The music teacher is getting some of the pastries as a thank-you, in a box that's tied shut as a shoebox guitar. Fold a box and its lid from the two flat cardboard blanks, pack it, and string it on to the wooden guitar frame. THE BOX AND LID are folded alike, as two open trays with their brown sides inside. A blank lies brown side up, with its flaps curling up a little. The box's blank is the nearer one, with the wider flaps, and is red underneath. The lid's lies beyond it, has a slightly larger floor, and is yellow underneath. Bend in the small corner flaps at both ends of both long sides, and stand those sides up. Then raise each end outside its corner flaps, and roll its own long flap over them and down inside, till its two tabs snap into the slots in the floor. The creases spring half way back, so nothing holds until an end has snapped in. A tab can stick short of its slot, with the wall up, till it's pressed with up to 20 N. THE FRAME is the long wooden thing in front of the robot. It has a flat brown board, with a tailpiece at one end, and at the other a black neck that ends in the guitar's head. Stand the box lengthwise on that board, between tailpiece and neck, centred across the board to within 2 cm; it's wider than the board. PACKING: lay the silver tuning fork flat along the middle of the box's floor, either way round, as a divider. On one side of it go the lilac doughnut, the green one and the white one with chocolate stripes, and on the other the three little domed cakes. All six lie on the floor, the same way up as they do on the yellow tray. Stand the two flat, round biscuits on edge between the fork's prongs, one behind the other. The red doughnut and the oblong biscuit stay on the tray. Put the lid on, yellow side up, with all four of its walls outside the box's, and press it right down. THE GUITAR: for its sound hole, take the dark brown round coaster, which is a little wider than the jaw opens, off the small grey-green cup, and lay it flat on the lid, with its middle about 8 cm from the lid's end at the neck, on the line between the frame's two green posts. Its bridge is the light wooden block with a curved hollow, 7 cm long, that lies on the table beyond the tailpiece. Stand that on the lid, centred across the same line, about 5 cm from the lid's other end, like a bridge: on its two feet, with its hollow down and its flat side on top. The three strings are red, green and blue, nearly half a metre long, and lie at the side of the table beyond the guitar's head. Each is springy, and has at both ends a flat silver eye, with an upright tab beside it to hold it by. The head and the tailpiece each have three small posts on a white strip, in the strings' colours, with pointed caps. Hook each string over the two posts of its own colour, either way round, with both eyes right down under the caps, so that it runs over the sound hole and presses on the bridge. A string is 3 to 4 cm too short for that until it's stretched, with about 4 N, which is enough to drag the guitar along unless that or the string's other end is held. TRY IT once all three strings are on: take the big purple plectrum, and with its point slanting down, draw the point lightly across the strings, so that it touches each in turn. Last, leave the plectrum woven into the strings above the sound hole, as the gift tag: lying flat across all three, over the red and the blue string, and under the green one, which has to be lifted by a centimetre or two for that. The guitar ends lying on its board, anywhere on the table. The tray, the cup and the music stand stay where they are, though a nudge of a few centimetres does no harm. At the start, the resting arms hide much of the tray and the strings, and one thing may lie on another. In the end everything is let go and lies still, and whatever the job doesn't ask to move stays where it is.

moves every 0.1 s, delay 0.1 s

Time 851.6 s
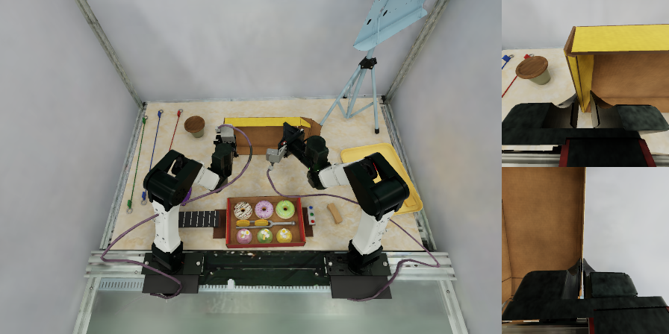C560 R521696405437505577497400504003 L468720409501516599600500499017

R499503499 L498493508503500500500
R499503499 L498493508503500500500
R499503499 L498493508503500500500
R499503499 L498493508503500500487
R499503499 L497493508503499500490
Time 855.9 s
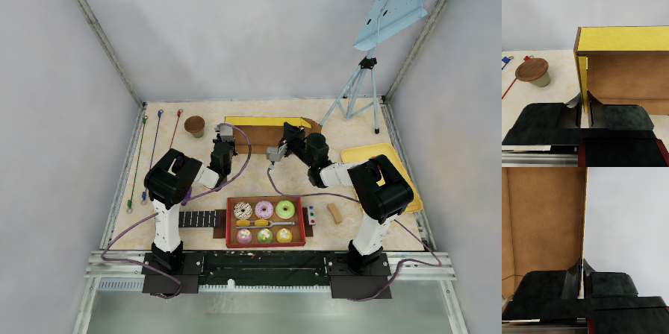C560 R521695405437510577495401509004 L467720411502514599600500498009

R500493500501500501520 L499495501
R501489502502501501509 L501498499
R501489502503501502507
R501485503504501503500
R501485503505501503500
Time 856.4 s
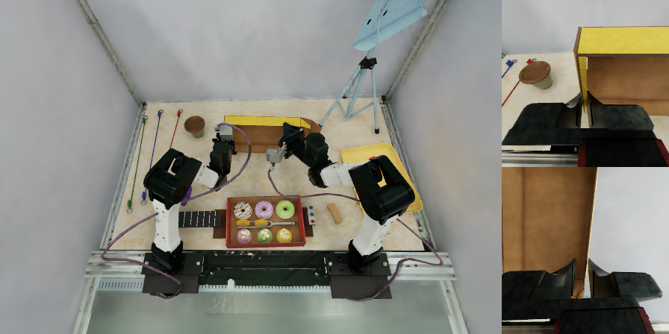C560 R521698404436515576493401513024 L467719411502513599600502498009

R501485503505501503500
R501485503505502503500
R501485503505502503500
R501485503505502503500
R501485503505502503500
R501485503505502503500
R501485503505502503500
R501485503505502503500
R501486503504502503500
R501487503504502502500
R501487503504502502500
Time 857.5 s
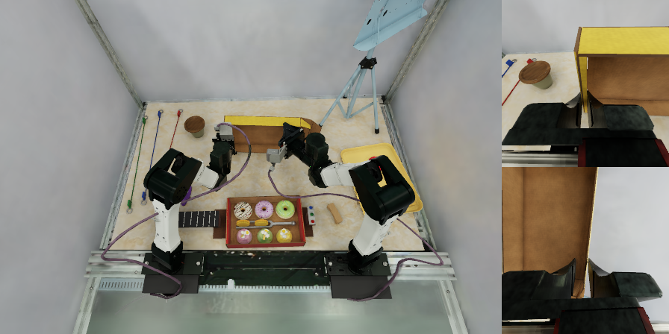C560 R521698404436515575493401513024 L467719411501513599600501499009

R501487503504502502500
R501487503504502502500
R501487503504502502500
R500487503504501502500
R500487502504501502500
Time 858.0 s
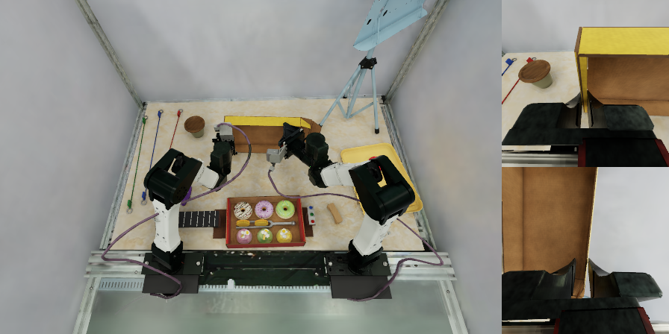C560 R521698404436515575493401513024 L467719411501513599600501499009

R500487502504501502500
R500487502504501502500
R500487502504501502500
R506484489504501502500
R512482475504501502500
R513482473504501502500
R515480472502503504500 L502499500
R515479476500506506500 L502499500
R517482478495511508500 L503500500
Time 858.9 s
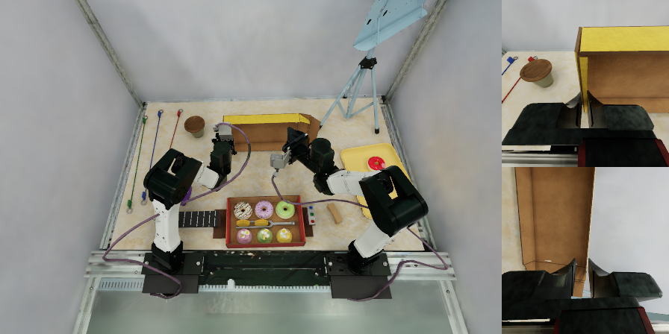C560 R525696396437516576494401515024 L466719411499513599600499501009

R518482481491514510500 L503501500
R519484486488517512500 L502501500
R521490488485519512500 L502501500
R521494491485519511500 L501501498495501501493
R518492494487518510500 L500500495490501501493
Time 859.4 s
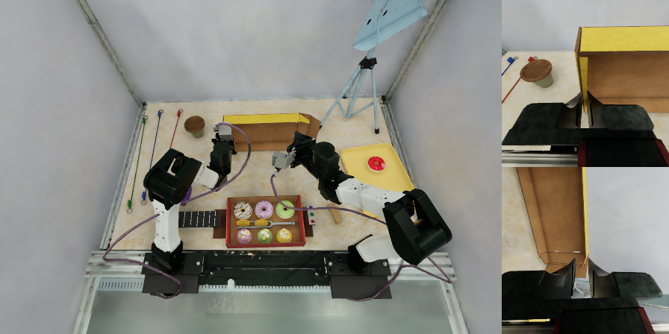C560 R530692388447522582507405530024 L466718411499513599600499501009

R516487498490517510500 L499502493484501501493
R514482499492516511500 L499504492481501501493
R514481499492515511500 L499513492477501502493
R513480499493515511500 L498524490474501504493
R511481501493515511500 L497531488471502505493
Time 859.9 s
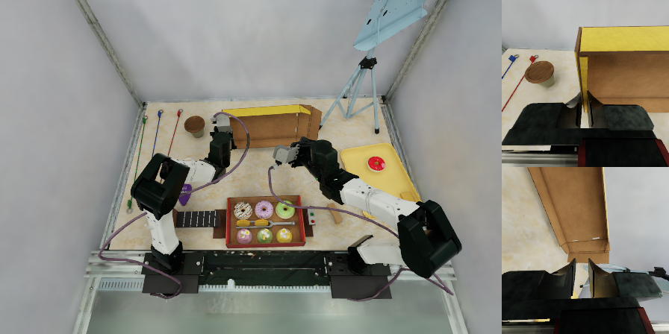C560 R535693385461535585521413545024 L467711411498523597600496503009

R510482502493515511500 L496533486470503504493
R509484505492515511500 L496530485470503504493
R509485506492515511500 L496527484470503503493
R508487509493514511500 L497525482470503503493
R507492511492514510500 L497525481469503503493
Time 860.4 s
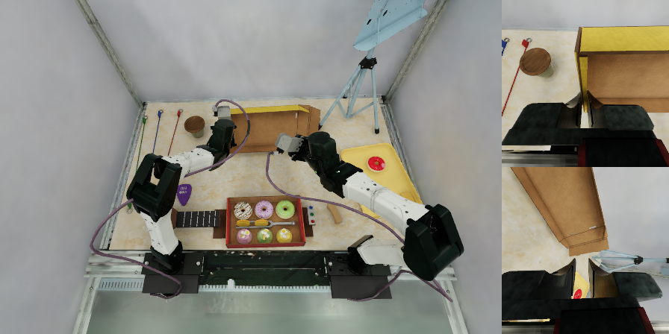C560 R539690384471543585537423552024 L467714410498547588600498503009

R507497514491515510500 L496527479468503503493
R508498517491515510500 L495531478466503503493
R508497519491516510500 L494538476464503503493
R509497521491516510500 L494546473461503504493
R508497522491517510500 L493549469459503505493
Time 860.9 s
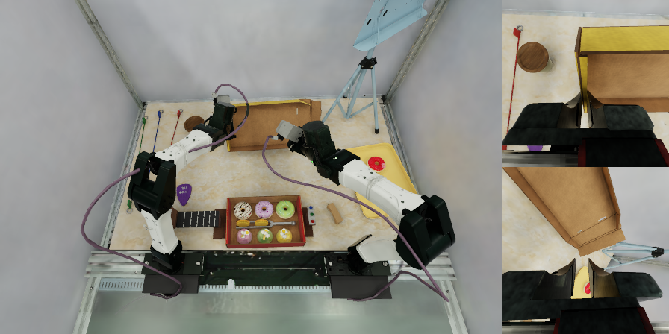C560 R539692386479555581551436557024 L467710410500565576600496503009

R508498522491517510500 L493546467459503505493
R508499523490517510500 L493545463459503504493
R509500523490517511500 L493545459458503503493
R509500523490517511500 L492549453457503503493
R508501522489517511500 L492551448456503503493
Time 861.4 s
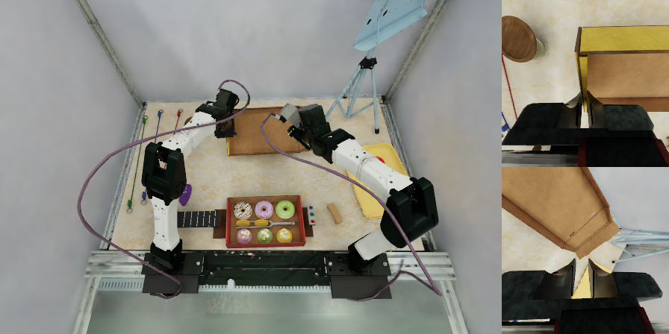C560 R541693393488566574568451555024 L467715408500586551600498503009

R505502521488516511500 L492551445456503503493
R504503521488516512500 L492549444456503503493
R504505520488515512500 L493545446458503502493
R505506519487515512500 L492542447459502502493
R505506519487515512500 L492537452465502502493
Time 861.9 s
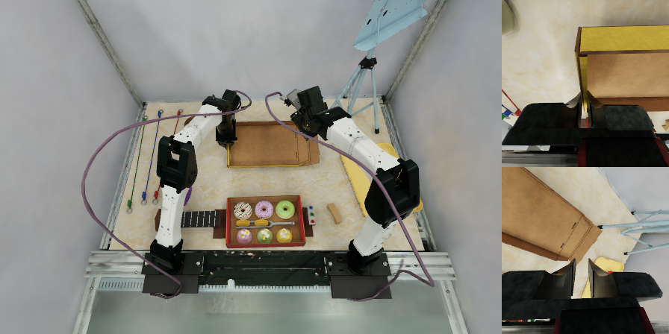C560 R543695399495577563582467546024 L467726400500598519600500502009

R504506519487515512500 L492532458471502502493
R504507518487515511500 L492528463475502501493
R504507517487515511500 L493526468478502501493
R504508516486515511500 L492524472481502501493
R504510514486515512500 L492522472482502502493
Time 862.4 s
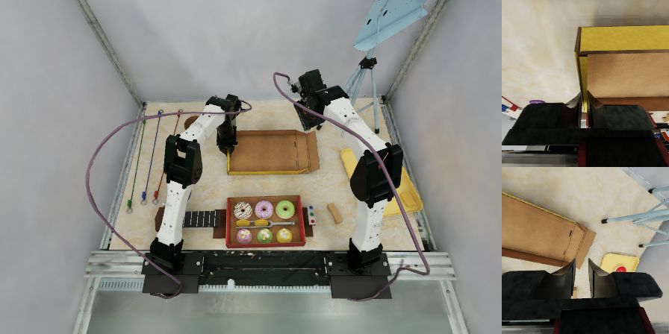C560 R545697406496586550593484534024 L468732395501600503600499503009

R503512514487514511500 L492519472484502502493
R502514512488512510500 L492518473484502502493
R500517513492508507493 L492518473484502502493
R498520513495505505493 L492518473484502502493
R497520513498502503491 L492519473484502503493
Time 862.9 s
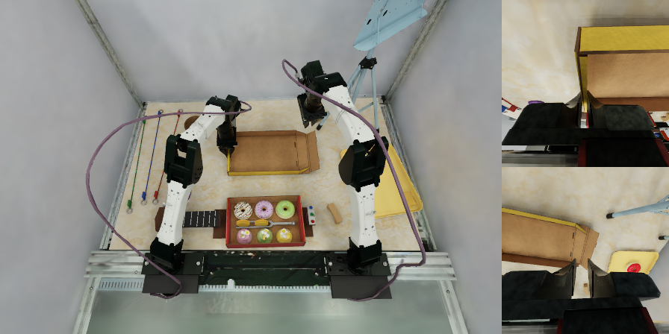C560 R545701410495593537598497520020 L468732395501600502600499503009

R497517516501501503495 L491518473484503503493
R497513518503500502500 L492517475485502503493
R498508518504500502500 L492513478487502503493
R498508519505500502500 L492511480489502502493
R498508520505500503500 L492510481489502502493
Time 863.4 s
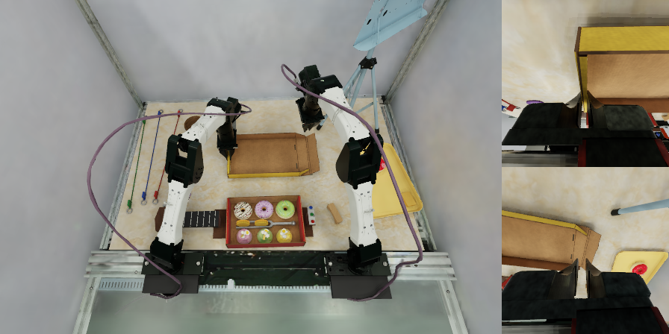C560 R544707410495595532598499519014 L468734393501600498600499503009

R497508520506500503500 L492511481489502502493
R497510520505500502500 L492511481489502502493
R497513519505500502500 L492510481489502502493
R497513517504500502500 L492511481489502502493
R498511516504500502500 L492511481489502502493
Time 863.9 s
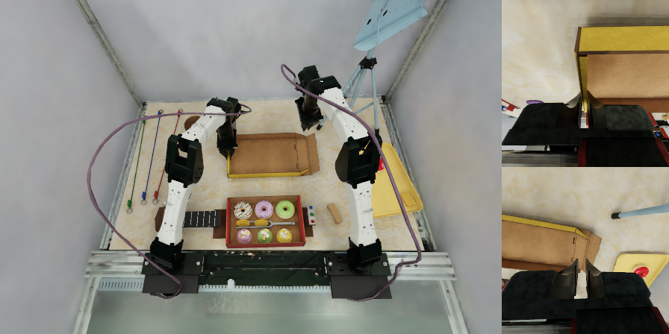C560 R544708412495594534598499518014 L467734393501600498600499503009

R498509514503500502500 L492511481489502502493
R499509513503499501500 L492511481489502502493
R499509512 L492511481489502502493
R499508512503499501500 L493510482490502502493
R499508512503499501500 L494508485492502503493
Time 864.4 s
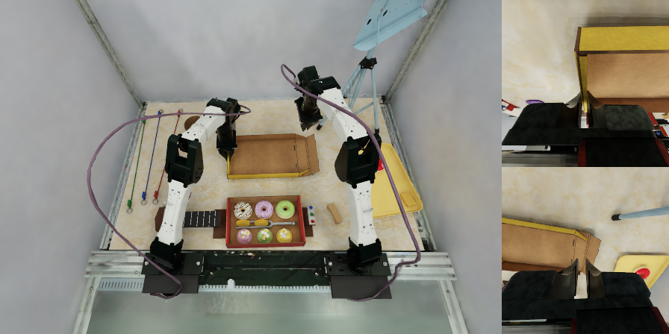C560 R543709413495594534598499518014 L467735391501600495600499503009

R499507512503499501500 L496506489495502502493
R499507512503499501500 L497504493497502502493
R499507512503499501500 L498503494497502502493
R499507512503499501500 L498503494497502502493
R499507512503499501500 L498503495498501502493
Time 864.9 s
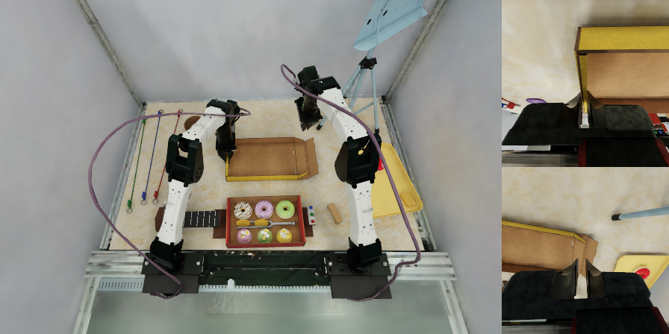C560 R543709413495594535598499518014 L466736390501600491600500502009

R499507511 L499503496
R500504508 L499503496
R501501505 L499503496
R502500503 L499503496
R502500502 L498503495
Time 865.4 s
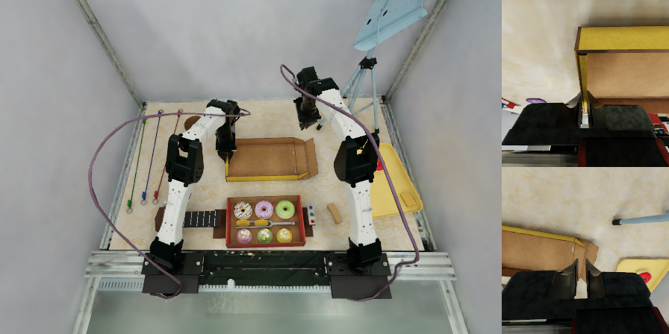C560 R543711415494593536598500517014 L466736389501600491600500502009

R502500501 L498503495
R502500501 L498503495
R502500501 L498503495498501502493
R502500501 L498503495498501502493
R502500501 L498503495498501502493
R502500501 L499503495
R502500501 L499503496
R502500501 L499503496
R500506503500499500493 L500503496
R498510505500499500493 L500503496
R497513506 L500503496
R498510504 L500503496
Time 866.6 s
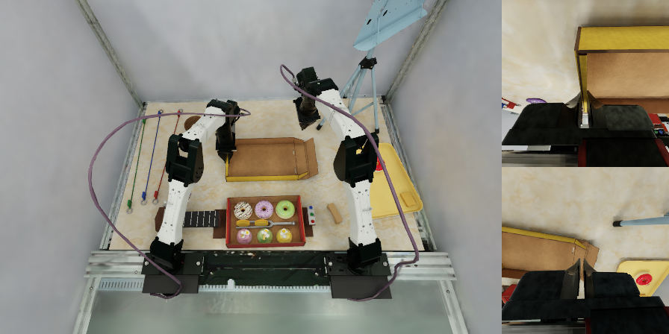C560 R542713416493593537598500518005 L466736389501600491600500502009

R499508504501500500496 L500503496
R498506504501500500495 L500503496
R498507504 L499503496
R497508504 L499503497
R497510504 L498503497
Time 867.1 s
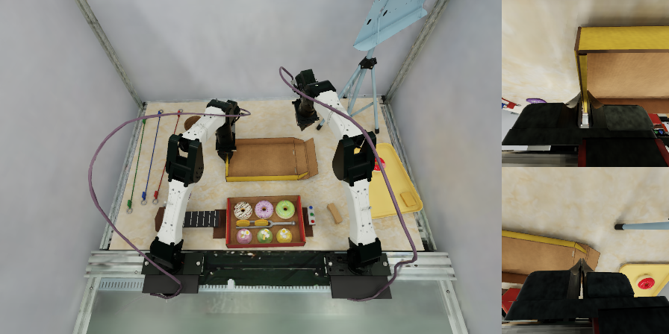C560 R542716418493593537598500518000 L466736389501600491600500502009

R497507503 L498503497
R497503502 L498503497
R497500501 L498503497
R498499501 L498503497
R498499500 L498503497
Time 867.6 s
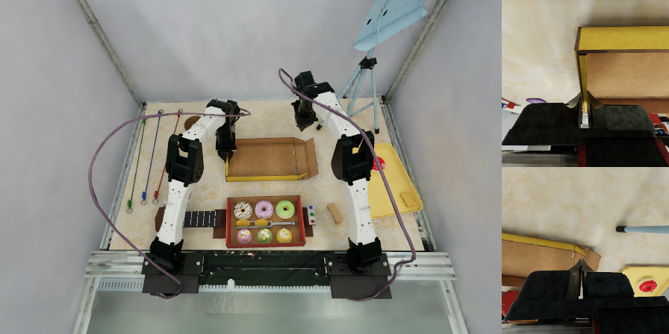C560 R541718419493593536598500518000 L466736389501600491600500502009

R498499499 L498503497
R498500499 L498503497
R498500500 L498503497
R498499500 L498503497
L498503497
R498500499 L498503497
R498499499 L498503497
R498500499 L498503497
L498503497
L498503497
R498500499 L498503497
R498499499 L498503497
L498503497
L498503497
R498500499 L498503497
R498512502500499500500 L498503497
R499525506500498500500 L498503497
R499533506 L498503497
R499536504 L498503497
R499533504 L498503497
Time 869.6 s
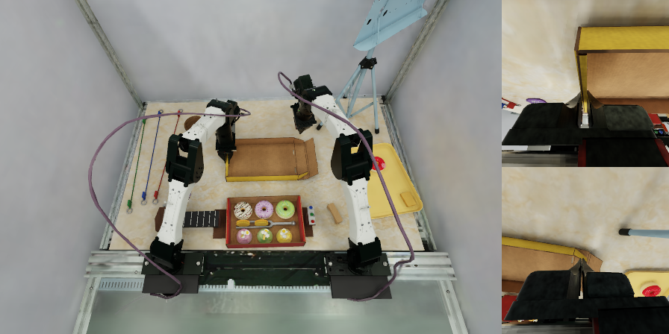C560 R541724419493593536598500518000 L466736389500600491600500502009

R499529505 L498503497
R499518497503499500500 L498503497
R501510487 L498503497
R496502478 L498503497
R490483480505499501500 L498503497
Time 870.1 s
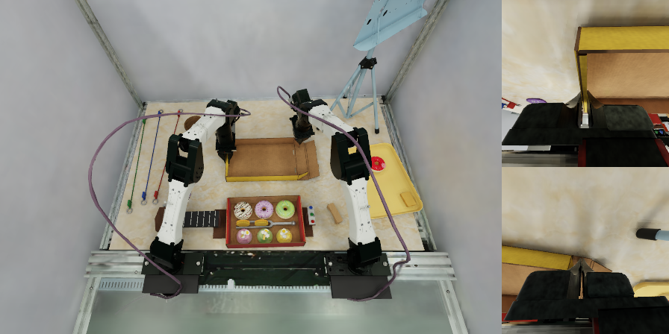C560 R542738416494594533598500518000 L466736389500600491600500502009

R493459491504499501500 L499503497
R498437504505499501500 L498503498
R502438494505499501500 L498503498
R504447478505499501500 L498503498
R506467465 L499503497
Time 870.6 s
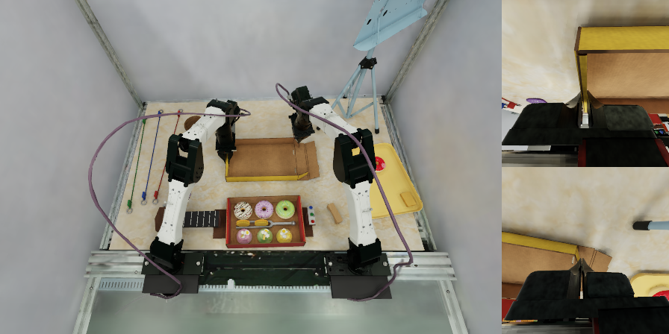C560 R540729412493593535598500520000 L466736389500600491600500502009

R504479459500498500500 L499503497
R498484462502497500500 L498503498
R496488465502497500500 L498503498
R495484465503497501500 L498503498
R495481467505497502500 L499503498
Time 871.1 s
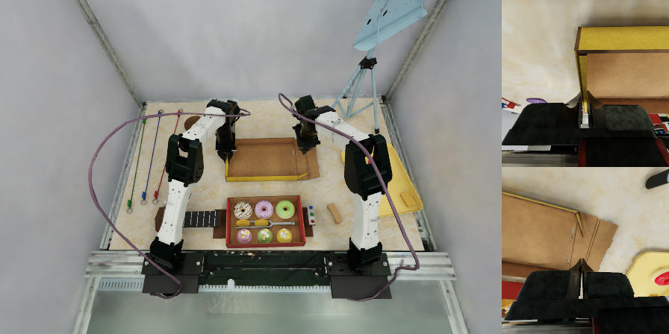C560 R542727396493595530597500523000 L466736389500600491600500502009

R497482470505498502500 L499503497
R496483467505498501500 L499503498
R495485470505499502500 L498503498
R496488469504499501500 L498503498
R497488480503500501500 L498503498
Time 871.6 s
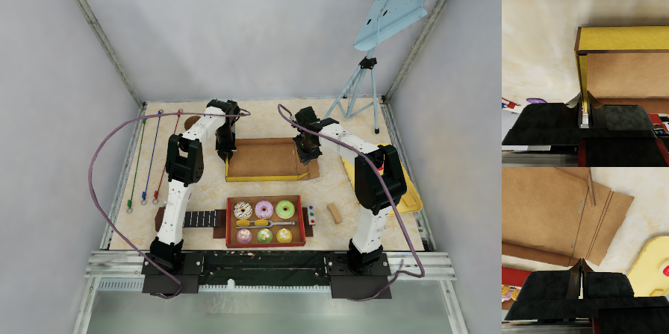C560 R542725383492595530596500527000 L466736389500600491600500502009

R498488485504501501500 L499503498
R499490487504501501500 L499503498
R500492483 L499503498
R499490485 L498503498
R498489489503501500500 L498503498
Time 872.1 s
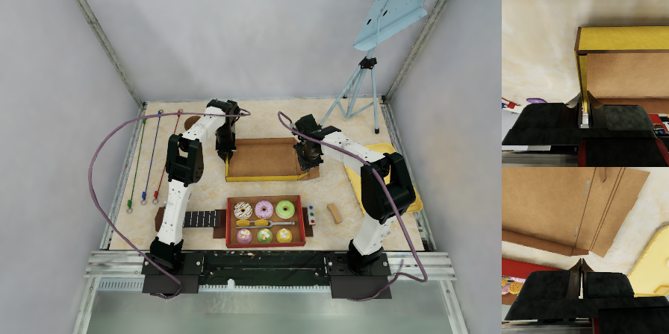C560 R542725374491595530596501528000 L466736389500600491600500502009

R499490490503501500500 L498502498
R500491490503501500500 L499503498
R502492489 L499503498
R501491490503501500500 L499502498
R501490494503502500500 L498502498
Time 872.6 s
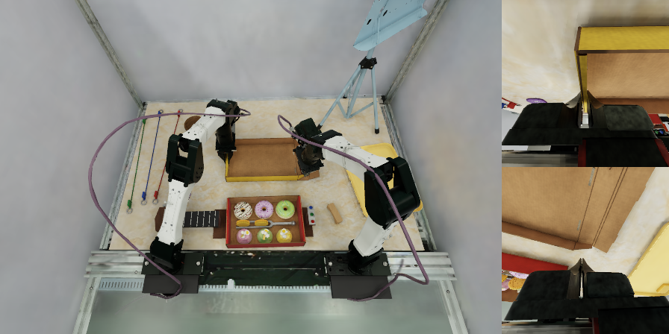C560 R541725370490595530596501529000 L466736389500600491600500502009

R500491497503502500500 L498503498
R501492498503502500500 L498503498
R501492498503501499500 L499503498
R501492498503501499500 L499503497
R501492499503501499500 L499503498
R501492499503501500500 L499502498
R501492499503501500500 L498503498
R501492499503501500500 L499503498
R501492499503501500500 L499503498
R501492499503501500500 L499502498
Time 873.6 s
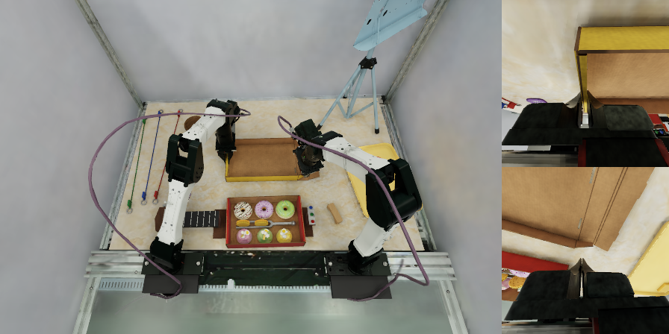C560 R541724369490595530596501529000 L466736389500600491600500502009

R501493499 L498503498
R501495500 L498503498
L499503498
L499503498
L499502498
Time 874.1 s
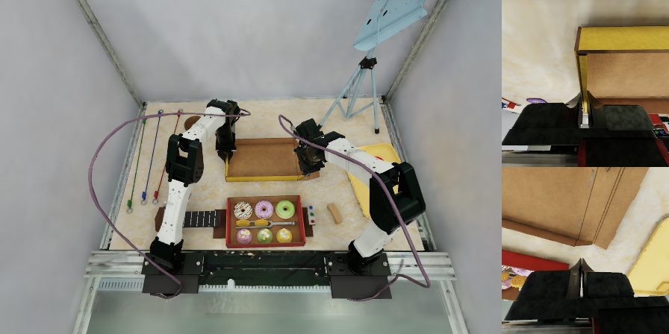C560 R541722369490594533596501529000 L466736389500600491600500502009

L498502498
L499503498
R500509499 L499503498
R500516499 L499503498
R499523500 L498503498
R499525502 L498503498
R497527504 L499503498
R498530504 L499503498
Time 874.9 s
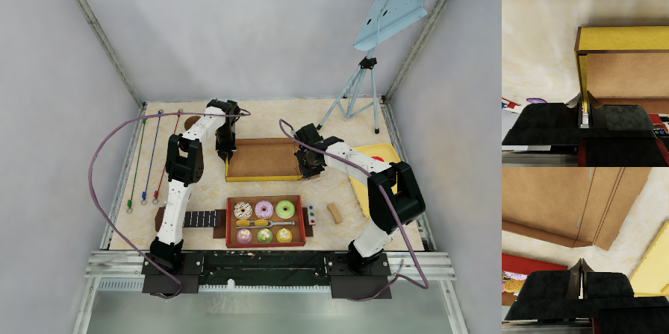C560 R542727368490594533596500528000 L466736389500600491600500502009

R498523513 L499503498
R499515522 L499502498
R494507530 L499503498
R490500536 L499503498
R496475525 L498503498
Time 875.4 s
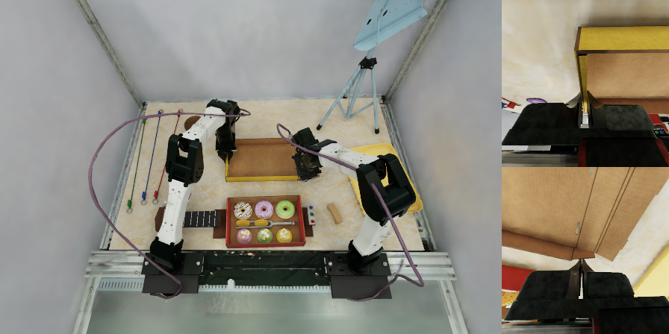C560 R541734371491595531596500528000 L466736389500600490600500502009

R506455510 L499502498
R518457506496501506514 L499502498
R525465509493502512506 L499503498
R528479516490503518505 L498503498
R527492515486502522500 L498503498
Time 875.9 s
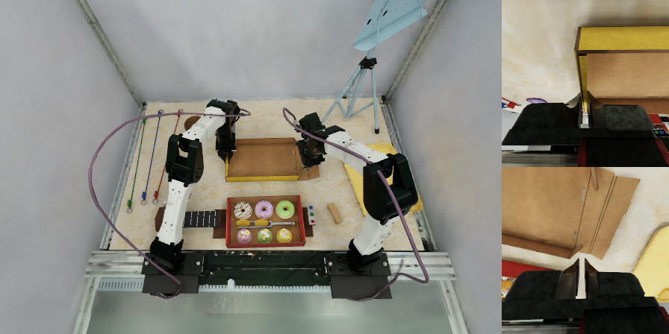C560 R544723378487594532597506523006 L466736389500600490600500502009

R521498514485500524500 L499503498
R517501515484498526500 L499502498
R515501513485498527505 L499502498
R515498514486498528505 L499502498
R514497513486499528506 L499503498
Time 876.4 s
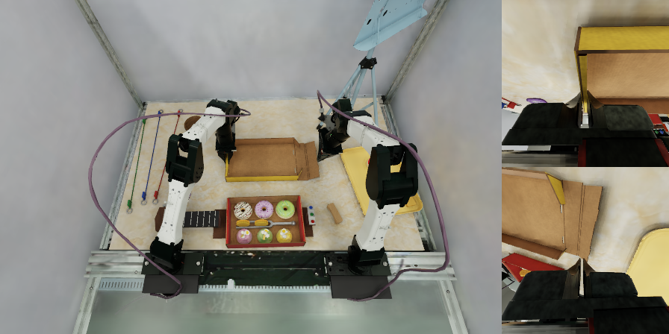C560 R557723387467592520594532511004 L466736389500600490600500502009

R513497512487499529500 L499502498
R505496504490498523500 L499503498
R500502499492497519500 L498503498
R497504498494497516500 L498503498
R496505502496497514500 L499502498
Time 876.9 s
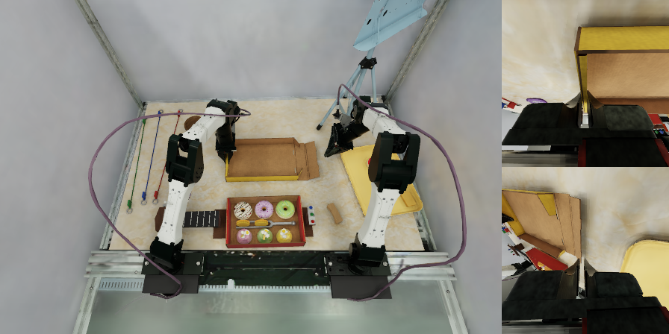C560 R564725392448585512585552502008 L466736389500600490600500502009

R497508503497498511500 L499503498
R498507501498498509500 L499503498
R498505501499498508500 L499503498
R498506502500498507500 L499503498
R498508502500499507500 L499503498
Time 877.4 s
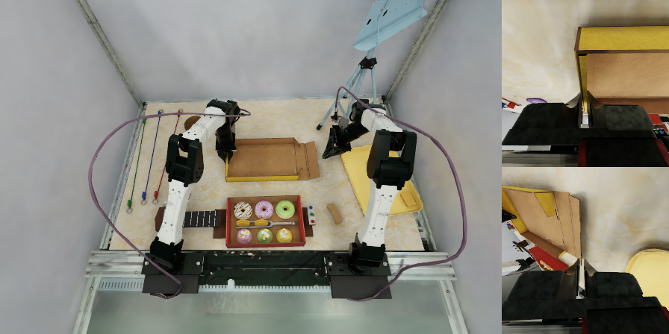C560 R563729392444582508582557501008 L466736389500600490600500502009

R498510502500499507500 L498503498
R498509501500499507500 L499503498
R498508499499499507500 L499503498
R498507496498499506500 L499503498
R498506496497499506500 L498502498
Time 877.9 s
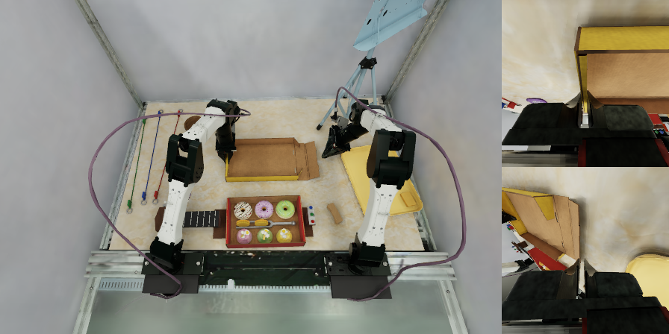C560 R563730393443582510582557503008 L466736389500600490600500502009

R498506496497499506500 L498502498
R498506496497499506500 L499503498
R498506496497499506500 L499503498
R498505496497499506500 L499502498
R498505496497499506500 L499502498
R498505496498499506500 L499502498
R498504496498499506500 L499502498
R498505496497499506500 L498503498
R498504496497499506500 L499502498
R498504496497499506500 L499502498
R498504496497499506500 L499502498
R498504496497499506500 L499502498
R498504496497499506500 L499503498
R499503497498499506500 L499503498
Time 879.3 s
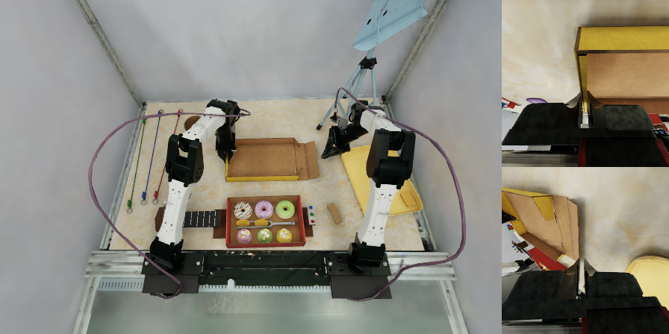C560 R563731393442581509582558502008 L466736389500600490600500502009

R500500498499499504500 L498503498
R500497499 L499502498
R499495500 L499502498
R498496500 L499502498
R499496500 L499502498
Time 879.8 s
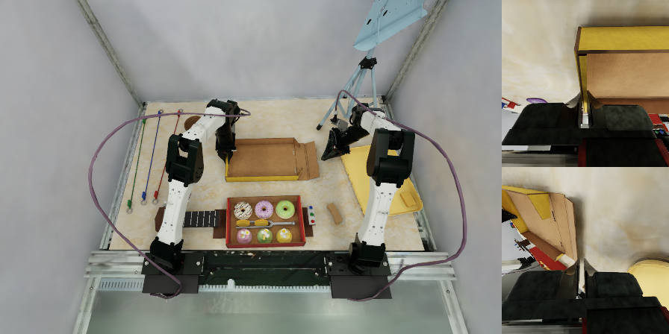C560 R563733392440579508580561501008 L466736389500600490600500502009

R499496500 L499502498
R499496500 L499502498
R499496500 L498502498
R499496500 L498502498
R498503500501500502500 L499502498
R497510499 L499502498
R497517498501501503500 L499502498
R497523496500501504500 L499503498
R493519498500501504500 L499502498
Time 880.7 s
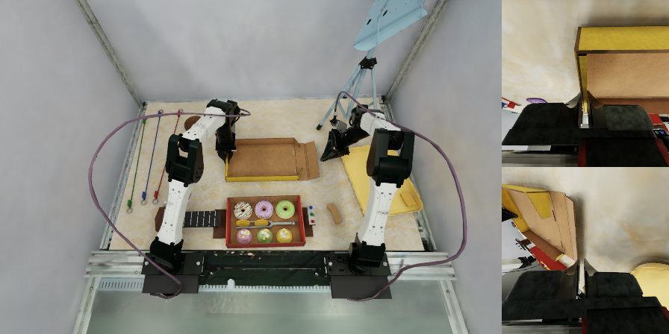C560 R562734391438578507578562502008 L466736389500600490600500502009

R489514500501501503500 L499502498
R486507501 L499502498
R483502501501501502500 L499502498
R483494502 L499502498
R482488501 L499502498
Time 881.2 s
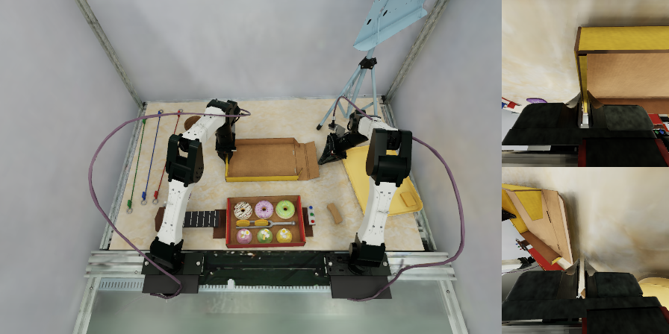C560 R561738391436576508577564501008 L466736389500600490600500502009

R483483500 L499502498
R485479501 L499502498
R484475502 L499502498
R482472503 L499503498
R485473503 L499502498
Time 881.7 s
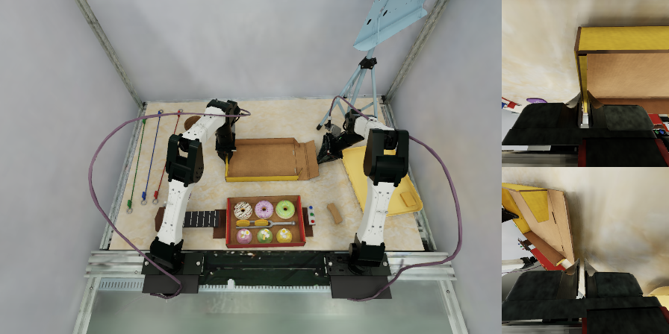C560 R556737391435576507576565501008 L466736389500600490600500502009

R488477503 L498502498
R492488503 L499502498
R493496504 L499502498
R493503504 L499502498
R492509503 L499502498
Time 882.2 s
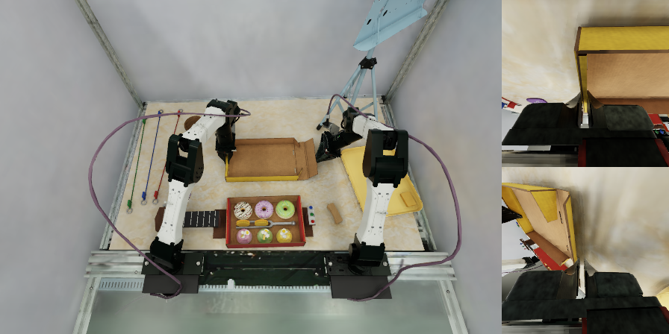C560 R554735391435576507576565501008 L466736389500600490600500502009

R489510501501501501500 L499502498
R485510500500501503500 L499502498
R481504500500501504500 L499502498
R479500499499501506500 L499502498
R476494498499501506512 L499502498
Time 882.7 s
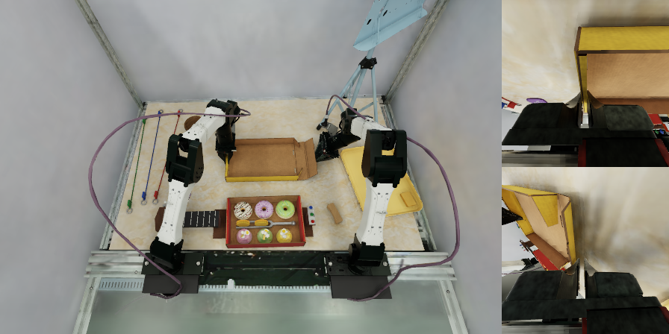C560 R552737392434574509575566502008 L466736389500600490600500502009

R473487498499501506512 L499502498
R469488498499501505519 L499502498
R466488499499501504512 L499502498
R472488500500501503508 L499502498
R485485500501501503510 L499502499
